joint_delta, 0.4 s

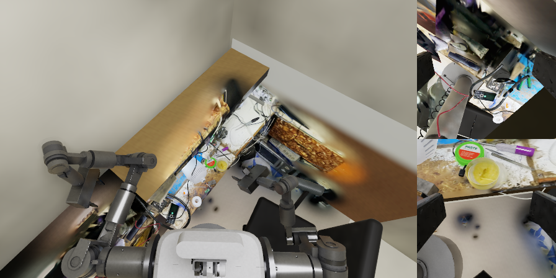R joints 118 -80 -97 -109 39 96 -22, 461 -164 117, 48 49 -73, 73 -69 1, 78. L joints -1 102 -119 -114 129 140 34, 256 510 343, -4 2 -100, 100 -2 -4, 94. Camera 26 6 1325, 48 1 -88, 3 -100 0

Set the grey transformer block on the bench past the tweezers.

R332424402437286282596488
